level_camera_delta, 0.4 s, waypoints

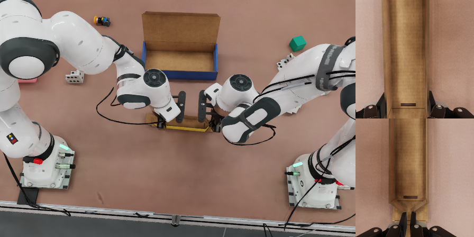R 163 1134 464, -14 99 1, 7 0 100, 10. L -39 1146 482, 7 100 0, -10 1 -100, 56. Camera 1166, 1 92 39, 100 -2 0

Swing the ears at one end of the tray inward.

R495503503499498500501 L501500500500500500499
